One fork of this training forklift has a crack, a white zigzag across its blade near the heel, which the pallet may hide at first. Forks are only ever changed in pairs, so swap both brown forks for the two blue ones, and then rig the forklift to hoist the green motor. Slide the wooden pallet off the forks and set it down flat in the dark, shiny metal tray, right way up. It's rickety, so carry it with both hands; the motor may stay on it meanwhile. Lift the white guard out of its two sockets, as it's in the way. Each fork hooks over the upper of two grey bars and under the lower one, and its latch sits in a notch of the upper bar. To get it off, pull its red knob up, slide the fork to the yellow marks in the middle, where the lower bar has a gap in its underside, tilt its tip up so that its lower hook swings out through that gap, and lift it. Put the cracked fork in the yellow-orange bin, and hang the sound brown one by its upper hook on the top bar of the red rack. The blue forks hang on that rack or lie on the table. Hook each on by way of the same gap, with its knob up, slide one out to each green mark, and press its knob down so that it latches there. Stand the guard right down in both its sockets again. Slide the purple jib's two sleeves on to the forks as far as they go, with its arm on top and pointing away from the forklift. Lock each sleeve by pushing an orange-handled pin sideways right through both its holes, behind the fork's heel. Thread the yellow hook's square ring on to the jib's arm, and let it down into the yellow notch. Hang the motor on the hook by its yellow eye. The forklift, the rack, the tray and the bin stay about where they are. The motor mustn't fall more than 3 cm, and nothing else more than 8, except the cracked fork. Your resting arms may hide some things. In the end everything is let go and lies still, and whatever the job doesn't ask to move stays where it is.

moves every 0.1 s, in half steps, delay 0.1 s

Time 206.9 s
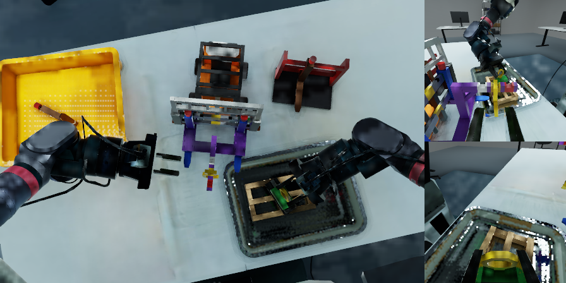C578 R541725265424543452447500585038e615657255 L479696279598518490490500401022e405640240

R500502500500500500463
R500502500500500500463
R500484500
R500468500
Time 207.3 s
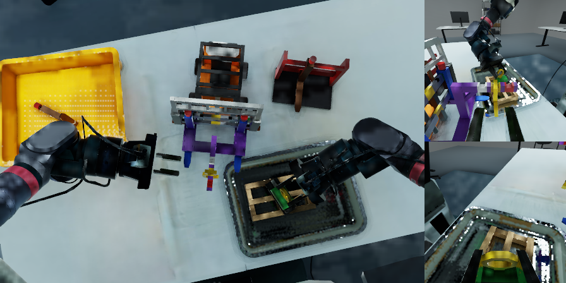C578 R541725265424543452447500585038e615656255 L479696279598518490490500401022e405640240

R500462502
R496464501
R482464498
R473464494
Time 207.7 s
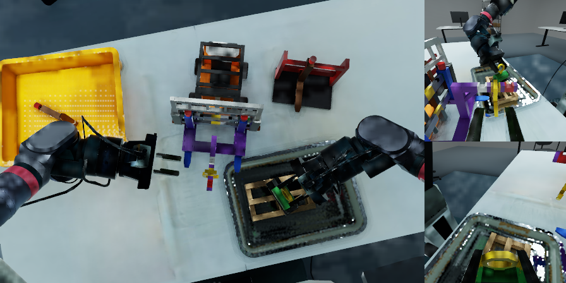C578 R540718265424543452447500585038e618652255 L479696279598518490490500401022e405640240

R451450490
R435438488
R459460491
R490488498
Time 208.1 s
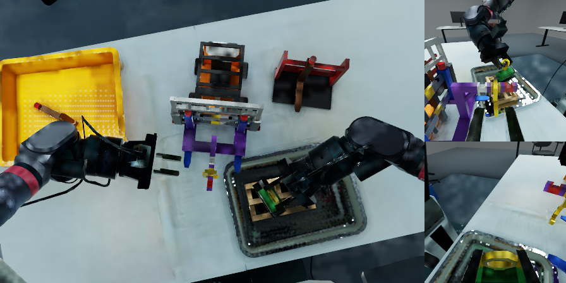C578 R530708263423543452447500585038e619648256 L479696279598518490490500401022e405640240

hold
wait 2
R489502502500508500490
R477506501500518500490
R472508498500520500490
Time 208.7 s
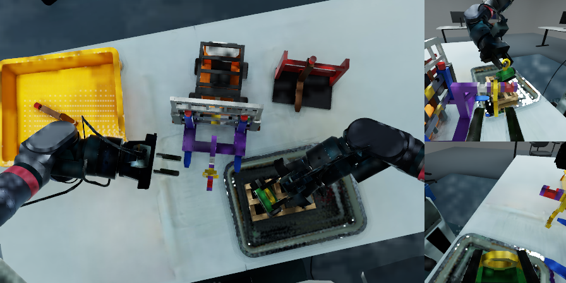C578 R528708263422543456451500587038e619648256 L479696279598518490490500401022e405640240

R480504498500514500490
R478504495500514502490
R474506497500518502490
R470506496498518502490
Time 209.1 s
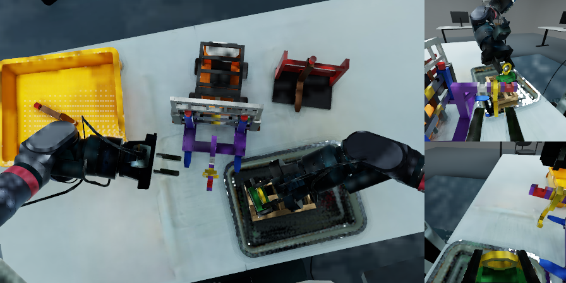C578 R523710264416544466462499593038e620649253 L479696279598518490490500401022e405640240

R478504495498514500490
R478504497500514500490
R474506498500518502490
R470506496500520502490
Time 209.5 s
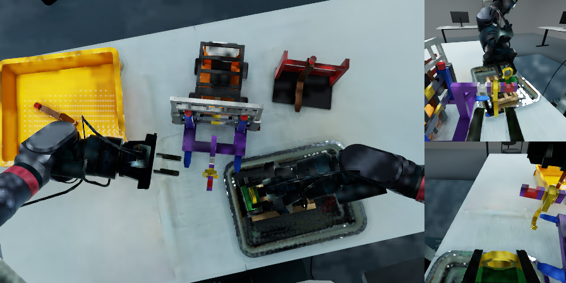C578 R518711264413544477474500597038e621651251 L479696279598518490490500401022e405640240

R479504493498514502490
R478502495500512502490
R471506500500518500490
R470504496500518500490
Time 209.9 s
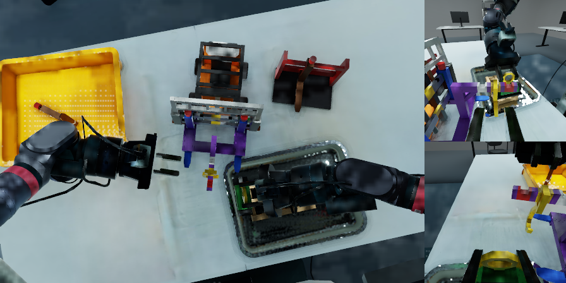C578 R513712264411543489487500599038e620653249 L479696279598518490490500401022e405640240

R477502495500512502490
R480502500500510502490
R479504504500512502490
R479502504500512502490
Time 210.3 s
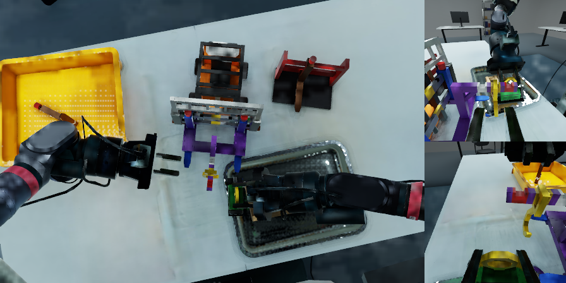C578 R509714265410543498498500600038e619654250 L479696279598518490490500401022e405640240

R481502502500510500490
R482502500502508500490
R490502500
R491502502
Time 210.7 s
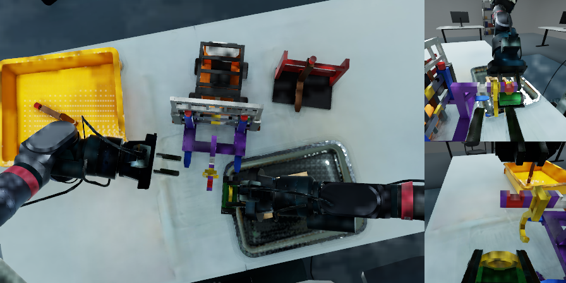C578 R506715266410543505505500600038e617654254 L479696279598518490490500401022e405640240

R491502506500502502490
R490502508500504500490
R492502507e491500512
R495500505
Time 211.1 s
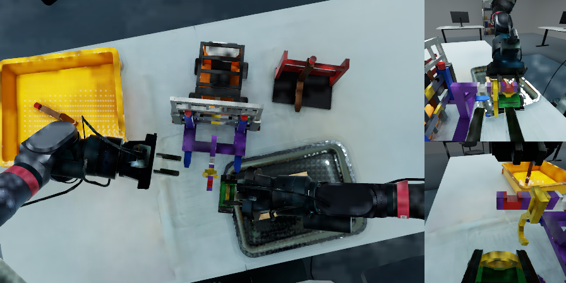C578 R504715267410543507507500600038e615655255 L479696279598518490490500401022e405640240

R497502505
R497502505
R494502507
R497502505
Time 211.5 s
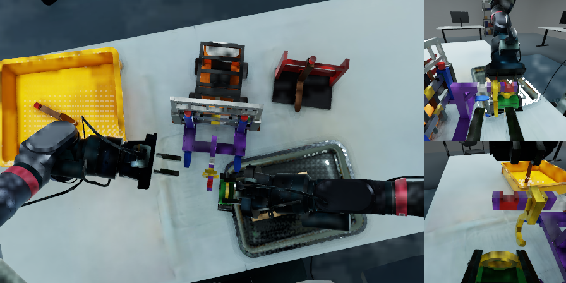C578 R504716268410544507507500600038e615655256 L479696279598518490490500401022e405640240

R497502505
R497502505
R495502503
R497500503
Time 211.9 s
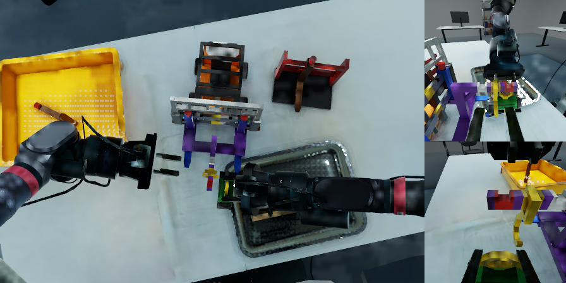C578 R504716269410543507507500600038e614656256 L479696279598518490490500401022e405640240

R497500505500502502490
R497500505
R497502503
R497502503
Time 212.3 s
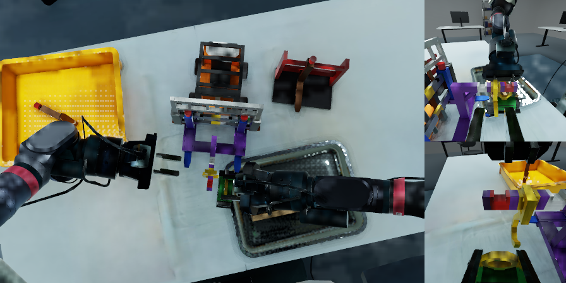C578 R503716270410543507508500600038e614656255 L479696279598518490490500401022e405640240

R497502503
R495502503
R495502505
R497500503
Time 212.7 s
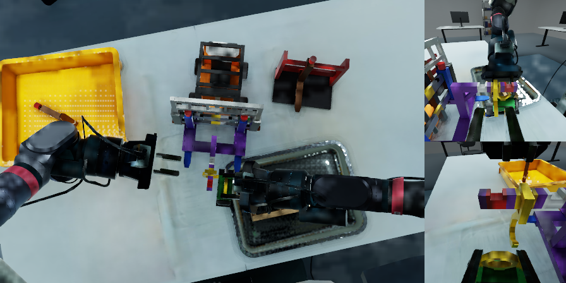C578 R503717271410543507508500600038e614657255 L479696279598518490490500401022e405640240

hold
hold
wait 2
R494502509
R492502519
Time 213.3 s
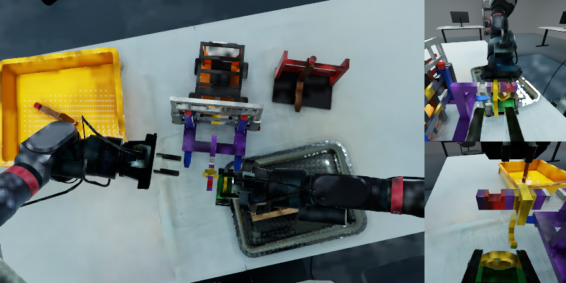C578 R503717271410543507508500600038e613657255 L479696279598518490490500401022e405640240

R491502525500498500490
R491502525
R492500517
R496498507
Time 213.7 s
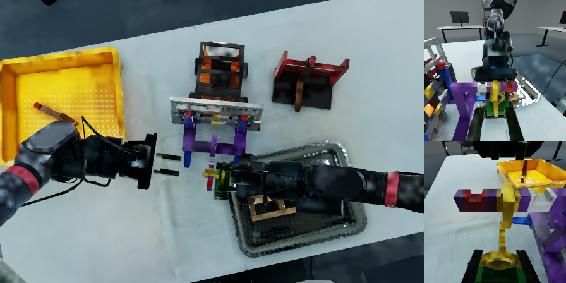C578 R501718275410543506507500600038e612658257 L479696279598518490490500401022e405640240

hold
R496500501
R491500502
R487500501
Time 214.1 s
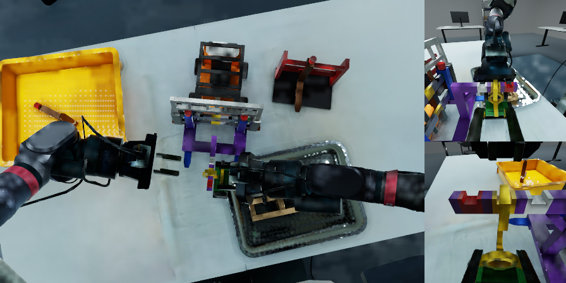C578 R501718276410543506507500600038e611659257 L479696279598518490490500401022e405640240

R489500502
R489502502
R489502502
R489502502
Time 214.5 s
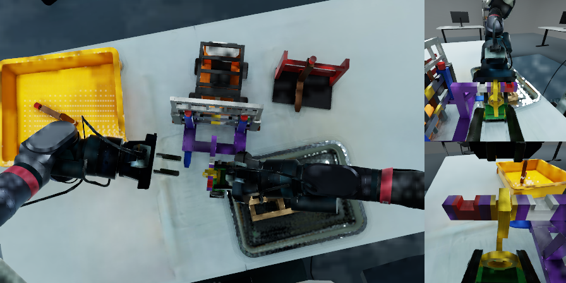C578 R499718276410543506507500600038e609659259 L479696279598518490490500401022e405640240

R489504502
R489504502
R487504501
R492502500
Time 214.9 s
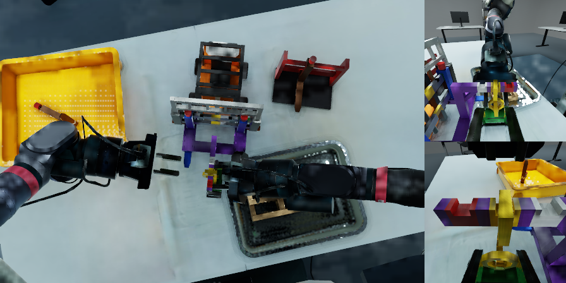C578 R497719276410543506507500600038e607660260 L479696279598518490490500401022e405640240

R494502501
R496504501
R494504501
R496502501
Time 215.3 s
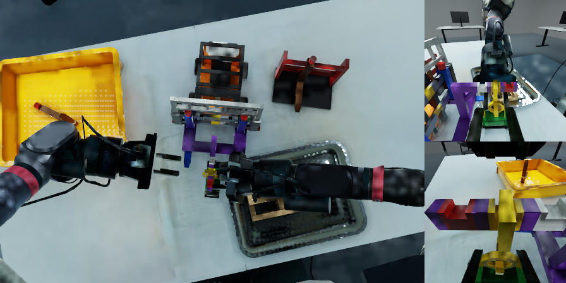C578 R495720276410543506507500600038e606660261 L479696279598518490490500401022e405640240

R496504501
R496504501
R496504501
R496504501
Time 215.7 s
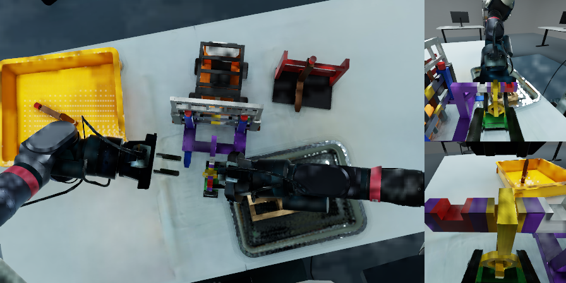C578 R495721276410543506507500600038e605661260 L479696279598518490490500401022e405640240

R496502501
R498502500
R498504500
R498504500
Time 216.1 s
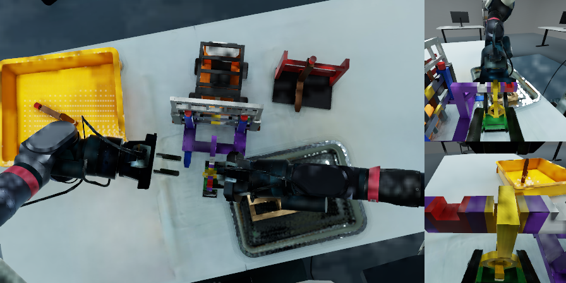C578 R494721276410543506507500600038e605662260 L479696279598518490490500401022e405640240

R498504502
R498504502
R500504500
R500504500
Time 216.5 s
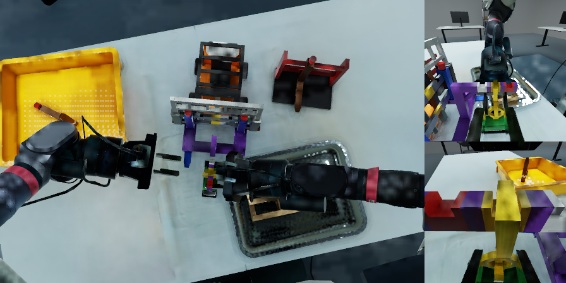C578 R494722277410543506507500600038e604663260 L479696279598518490490500401022e405640240

R498504500
R498504500
R498504500
hold
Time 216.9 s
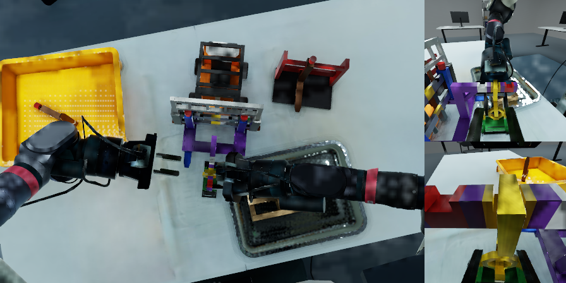C578 R494723276410543506507500600038e604664259 L479696279598518490490500401022e405640240

hold
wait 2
R500502500
R500504500
hold
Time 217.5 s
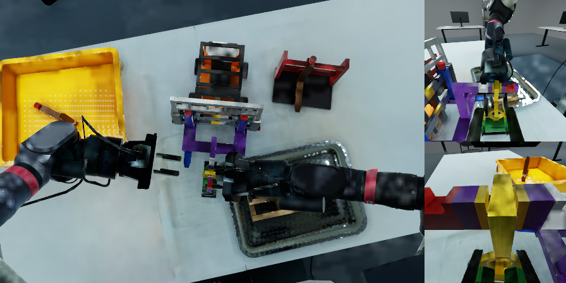C578 R493723277410543506507500600038e604664259 L479696279598518490490500401022e405640240

hold
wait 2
R502502500500500500514
R502502500500500500511
R500502500500500500508
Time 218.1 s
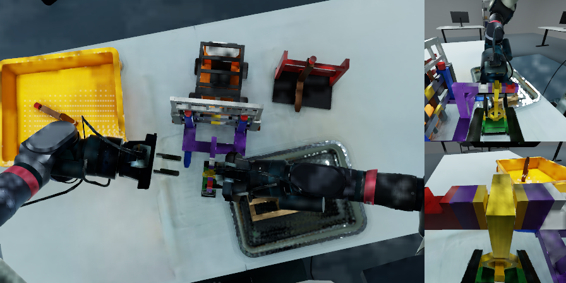C578 R494724277410543506507500600042e604664258 L479696279598518490490500401022e405640240

hold
hold
hold
R510494500
R521488498
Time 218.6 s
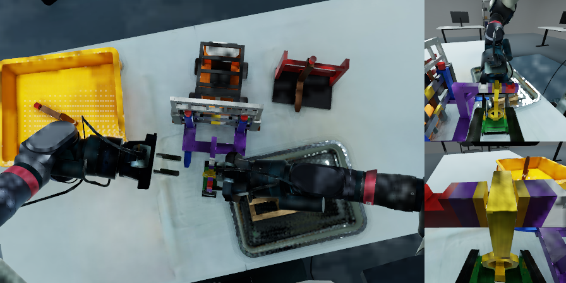C578 R494724277410543506507500600047e604664258 L479696279598518490490500401022e405640240

R527486498
R527488498
R535472499
R541456499
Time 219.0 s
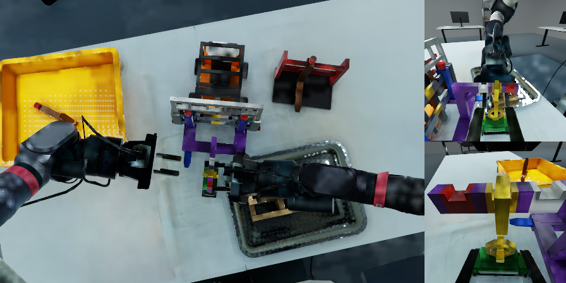C578 R499721276410543506507500600047e609661256 L479696279598518490490500401022e405640240

R555434500
R566420496
R543452499
R515488499
